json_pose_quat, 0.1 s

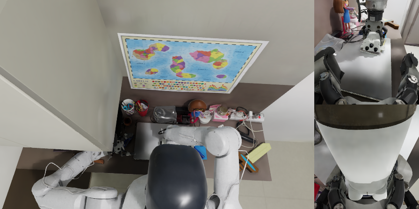R 328 -41 55, 0 -1 -100, -100 0 0, 76. L 304 178 162, 22 -97 8, -98 -22 3, 104. Camera 68 41 1277, 41 1 -91, 6 -100 1
{"right": {"position": [0.328, -0.041, 0.055], "rotation": [0.005, 0.706, -0.708, 0.003], "gripper": 0.076}, "left": {"position": [0.304, 0.178, 0.162], "rotation": [0.468, 0.535, -0.414, 0.568], "gripper": 0.104}}

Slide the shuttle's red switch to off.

{"right": {"position": [0.329, -0.041, 0.050], "rotation": [0.005, 0.706, -0.708, 0.004], "gripper": 0.036}, "left": {"rotation": [0.469, 0.535, -0.415, 0.568], "gripper": 0.105}}
